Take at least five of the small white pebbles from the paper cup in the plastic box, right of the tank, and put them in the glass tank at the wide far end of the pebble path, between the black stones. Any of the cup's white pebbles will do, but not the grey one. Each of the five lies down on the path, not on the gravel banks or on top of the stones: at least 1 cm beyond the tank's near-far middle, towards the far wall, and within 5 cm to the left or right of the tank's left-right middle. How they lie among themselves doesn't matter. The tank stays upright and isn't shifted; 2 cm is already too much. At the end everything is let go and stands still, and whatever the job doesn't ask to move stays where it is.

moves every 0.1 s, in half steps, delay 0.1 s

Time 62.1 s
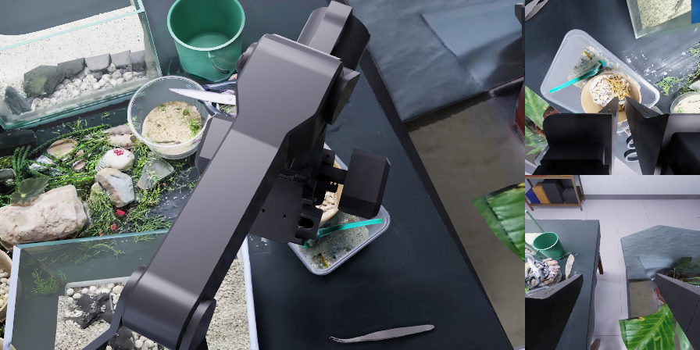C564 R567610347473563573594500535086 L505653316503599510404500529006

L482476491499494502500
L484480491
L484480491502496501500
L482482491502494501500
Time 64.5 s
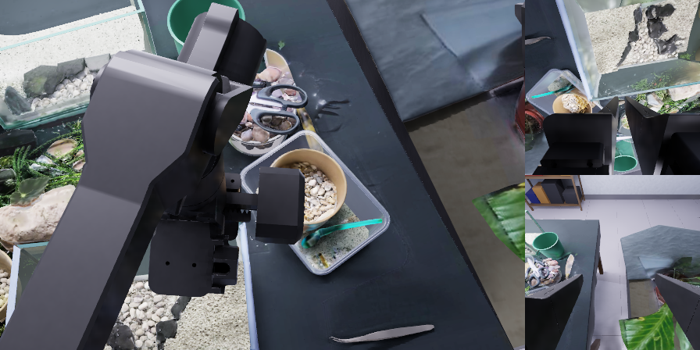C564 R567610347473563573594500535086 L482636299496600509400496506006

L477508483498494504500
L477510483496494503500
L478510481496494503500
L475508482498494504500
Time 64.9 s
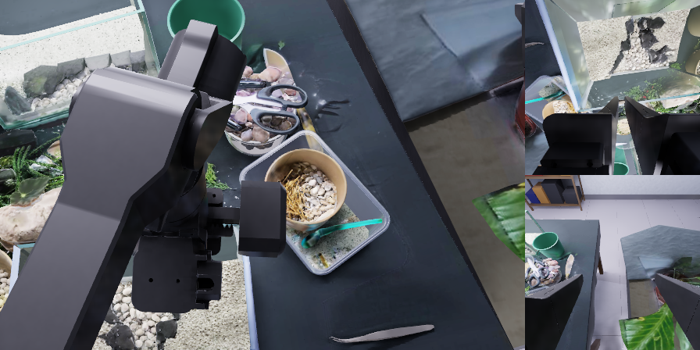C564 R567610347473563573594500535086 L477637295493600506400493502006

L481508485
L482512488497496501500
L481518490496494503500
L479518489496494503500
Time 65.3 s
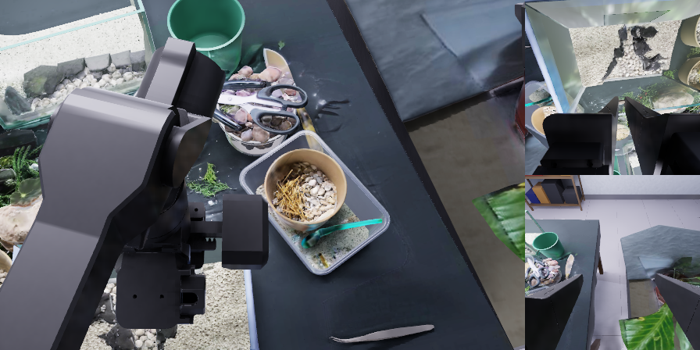C564 R567610347473563573594500535086 L473639292492600505400492499006

L481518490498496504500
L481520490498496504500
L480520487496496503500
L486512492
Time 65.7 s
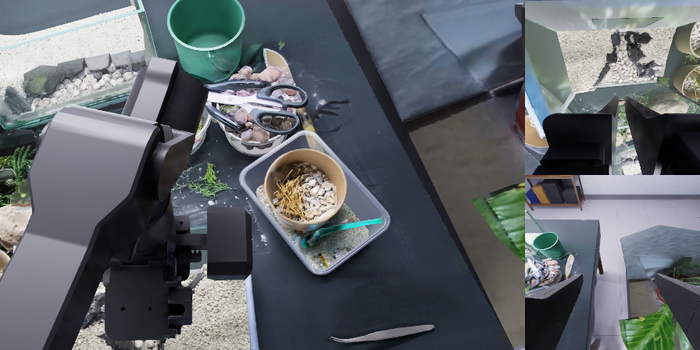C564 R567610347473563573594500535086 L469643290490599502401490495006

L488514496499496502500
L488520496
L484526496499496502500
L484526496497496501500
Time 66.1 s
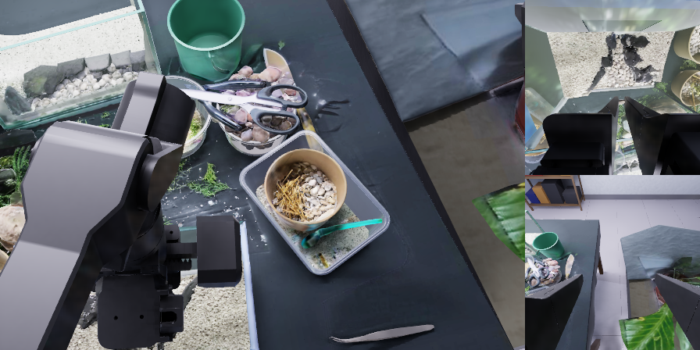C564 R567610347473563573594500535086 L466646289489599501401489493006

L484524496499496502500
L487526495498496504500
L485526494
L490516497
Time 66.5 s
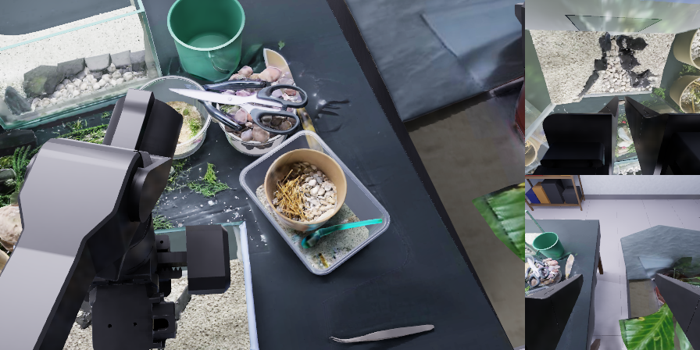C564 R567610347473563573594500535086 L463651287487599499401487491006

L494516499
L495522502499498502500
L493530501
L493522501
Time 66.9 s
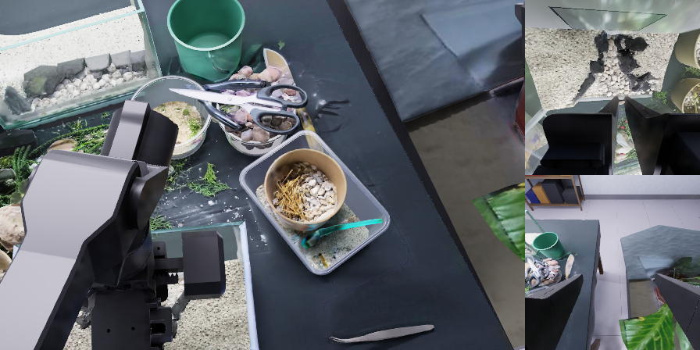C564 R567610347473563573594500535086 L462656287486599499401486490006

L496522503
L500526504
L500528504
L500526504
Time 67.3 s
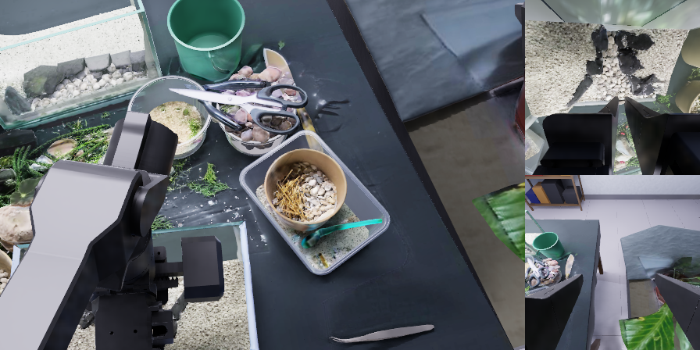C564 R567610347473563573594500535086 L461660287486599499402486489006

L499522506
L499520506
L500518504
L499516502
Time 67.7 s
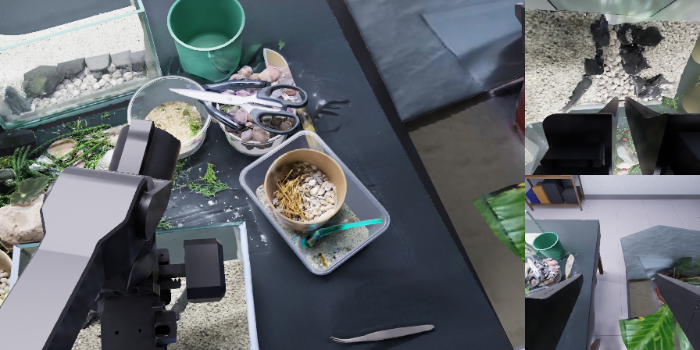C564 R567610347473563573594500535086 L461665288486599499402486489006

L499512502
L500512500
L500514500
L500512500
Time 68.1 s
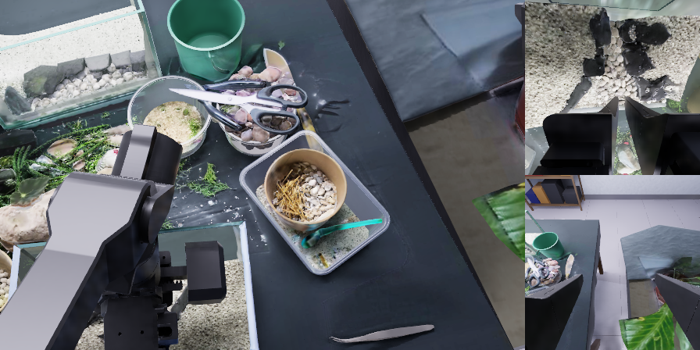C564 R567610347473563573594500535086 L461667288486599499402486489006

L499510502
L498512499
L500510500
L500510500
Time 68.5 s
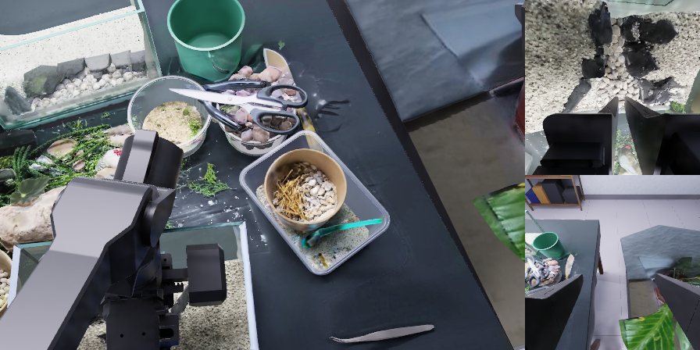C564 R567610347473563573594500535086 L461670288486599499402486489006

L499508502
L499510502
L499510502
L500510500
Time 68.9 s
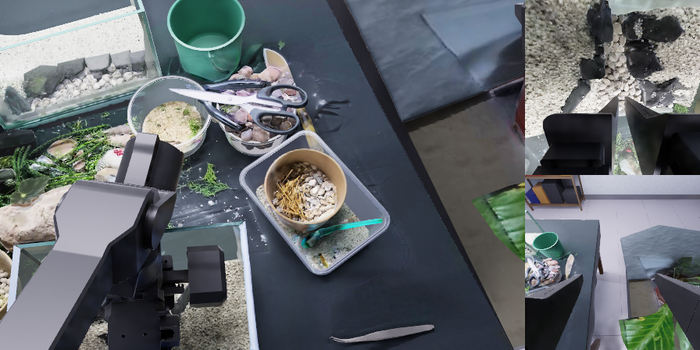C564 R567610347473563573594500535086 L461671289486599499402486489006

L500510500
L500508500
L500508500
L500504500500500500514
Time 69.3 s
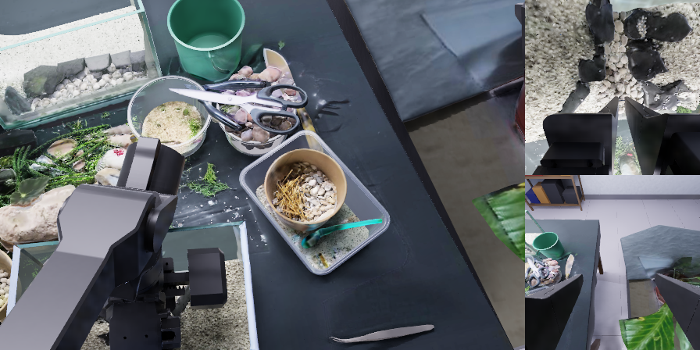C564 R567610347473563573594500535086 L461673289486599499402486489006

L499502502500500500509
hold
hold
hold
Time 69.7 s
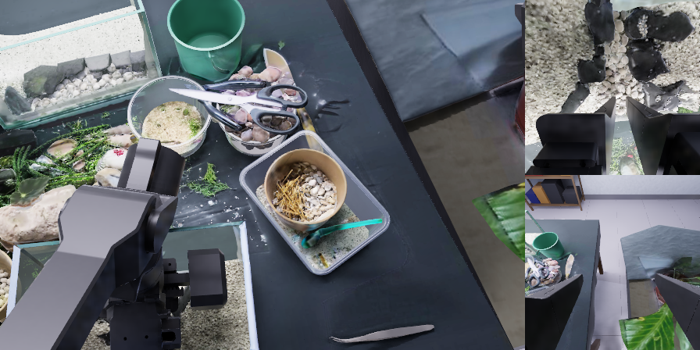C564 R567610347473563573594500535086 L461673289486599498402486490014

hold
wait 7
L501488498
L501476498
L502468501
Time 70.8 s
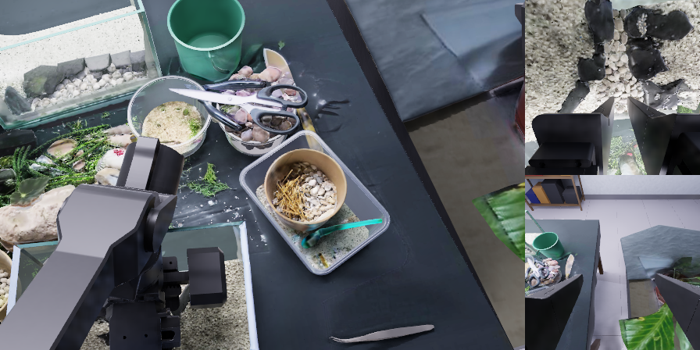C564 R567610347473563573594500535086 L461672289486599499402486489015

L500468500
L500472500
L499472497
L500470496
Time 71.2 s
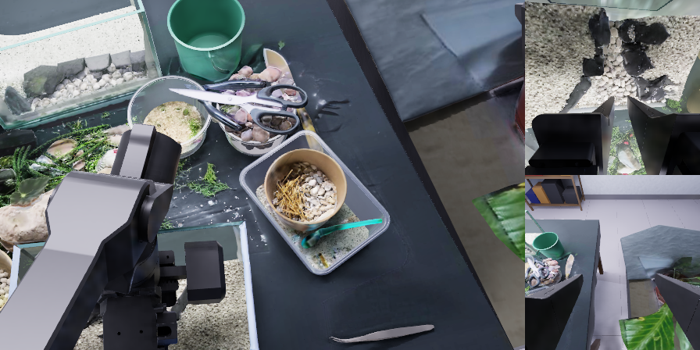C564 R567610347473563573594500535086 L461666289486599499402486490015

L503470495
L502470496
L501470494
L500472496
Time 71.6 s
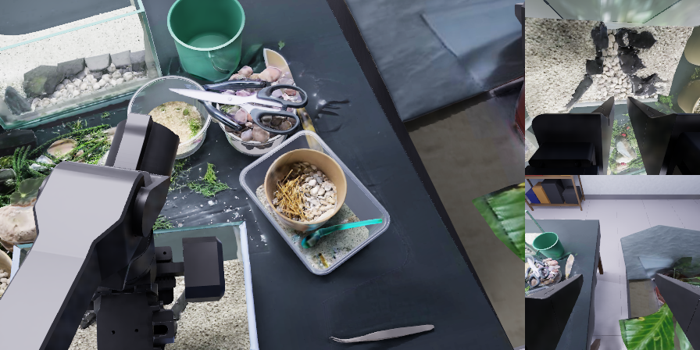C564 R567610347473563573594500535086 L461660288486599498401486490015

L504472497501498498500
L505472498501496498500
L507472499504494497500
L506478501
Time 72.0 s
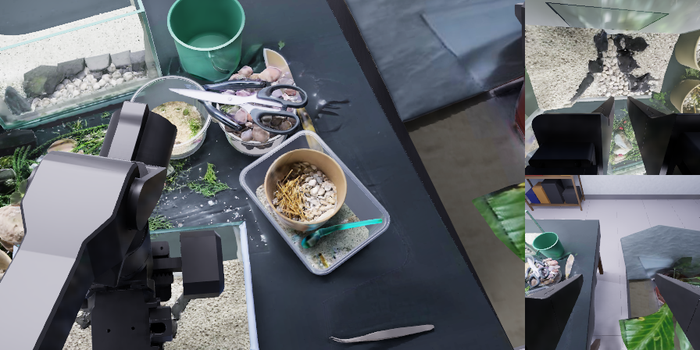C564 R567610347473563573594500535086 L462655287486599499402486488015

L511480501504492497500
L513478500504490497500
L517474502505488496500
L518474505506488494500
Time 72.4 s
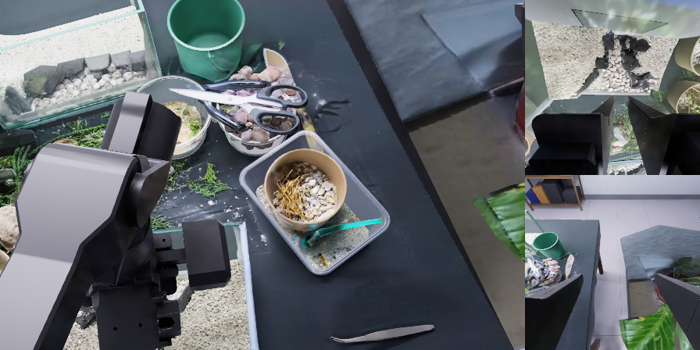C564 R567610347473563573594500535086 L464650287488599501402488482015

L516474504507486495500
L512482502504490497500
L514480503504488497500
L519482508505486496500
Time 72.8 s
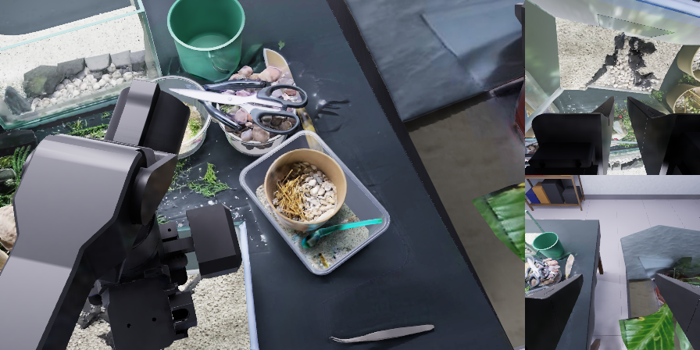C564 R567610347473563573594500535086 L467646288490599504404491474015

L520480509506484494500
L520480509506484494500
L515484506505486496500
L516486509503484495500
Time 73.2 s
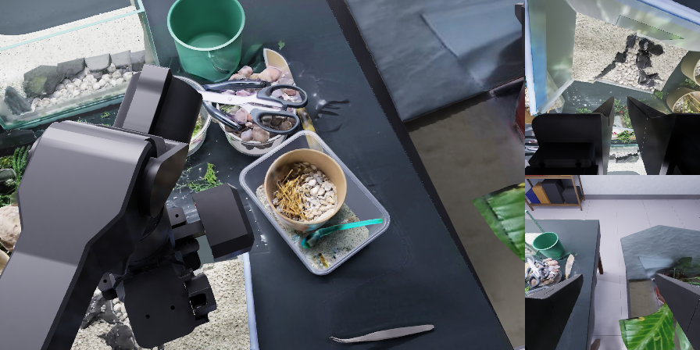C564 R567610347473563573594500535086 L470642290493600506407496463015

L518486512503482495500
L522482514503480495500
L522484514503482495500
L519486515503480495500
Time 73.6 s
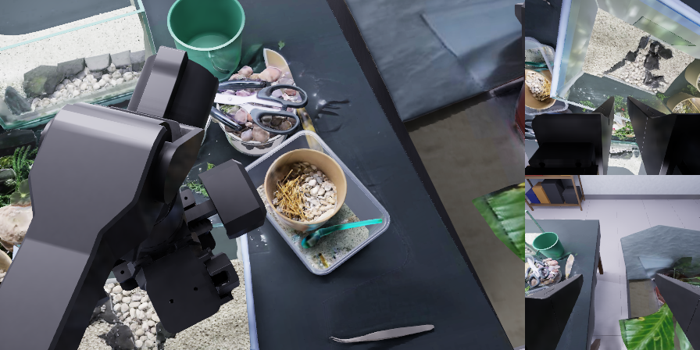C564 R567610347473563573594500535086 L474639292495600508412499452015

L520488518503478495500
L522488519502478492500
L519490515501482494500
L518492517501480494500
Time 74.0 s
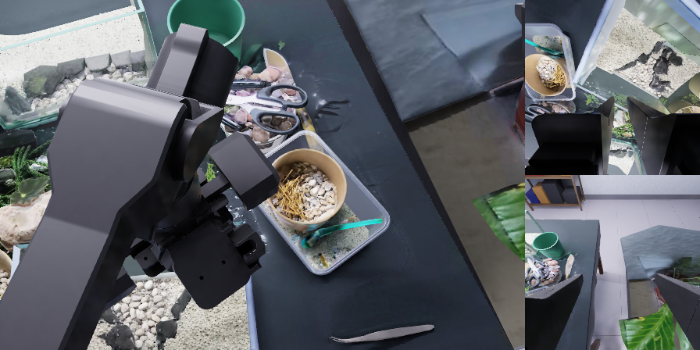C564 R567610347473563573594500535086 L478636295497600509420503440015

L519496519501478494500
L521496520501476494500
L517496516500482496500
L517498516500482496500
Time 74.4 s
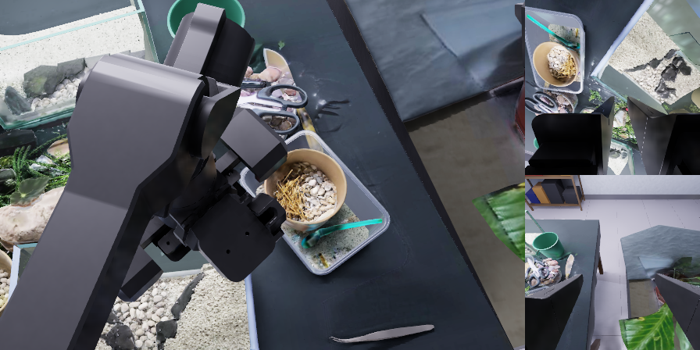C564 R567610347473563573594500535086 L482635299499600509430506429015

L520500518500478496500
L524500519501476494500
L518500512500482496500
L516504513500482496500
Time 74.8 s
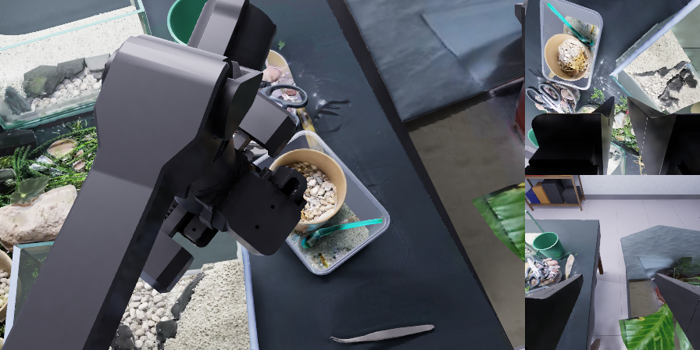C564 R567610347473563573594500535086 L486635302501600510441508420015

L520506518500478496500
L524506519501474494500
L515502515500482496500
L515506510500484496500
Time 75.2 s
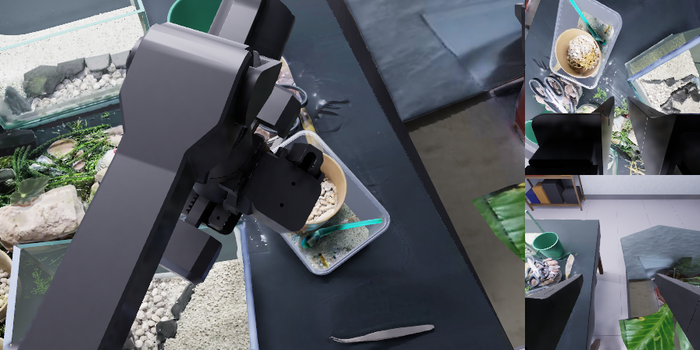C564 R567610347473563573594500535086 L489636305502599510454510412015

L519510515500480496500
L523512517500476496500
L517508511500482496500
L514508512500482496500
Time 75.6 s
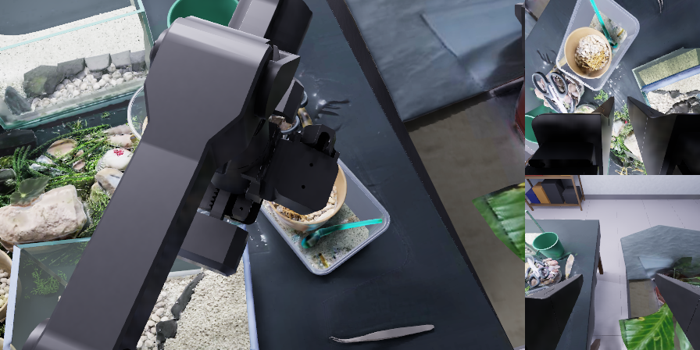C564 R567610347473563573594500535086 L493638308503599511466511407015

L519512515500480496500
L523516517500476496500
L517510511500482496500
L517512511500482496500
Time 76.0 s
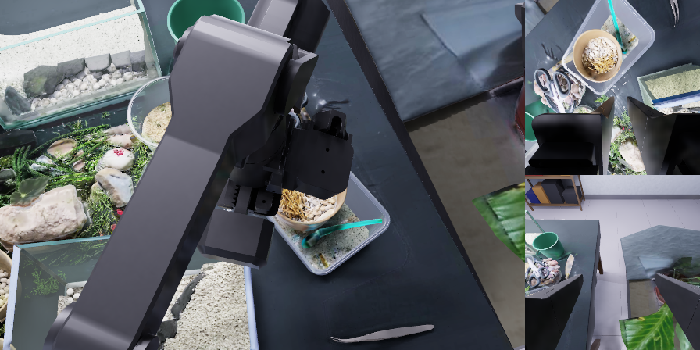C564 R567610347473563573594500535086 L496640310504599511478512403015

L518516512498480495500
L522516514499476493500
L516512509500482496500
L516514509502482496500
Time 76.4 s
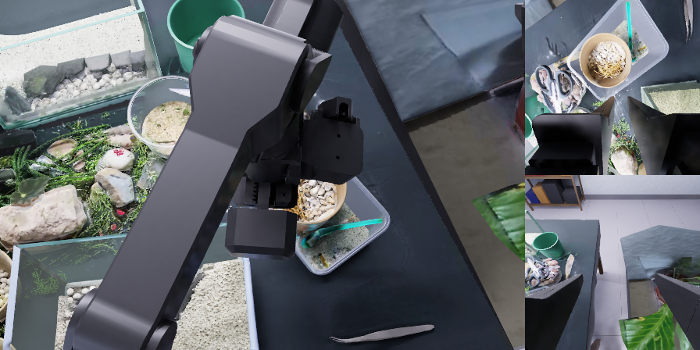C564 R567610347473563573594500535086 L500643313505599512494512401015

L519518510500480496500
L520518513498476495500
L515514510500482496500
L516514509500482496500
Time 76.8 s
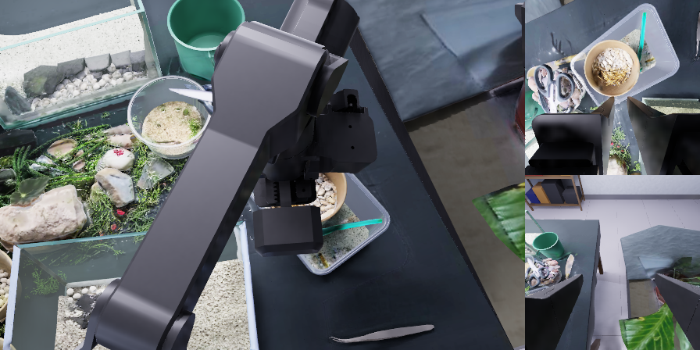C564 R567610347473563573594500535086 L503646315506599513508512401015

L519518510500480496500
L520518509498478495500
L516516509500482496500
L517514507500484496500
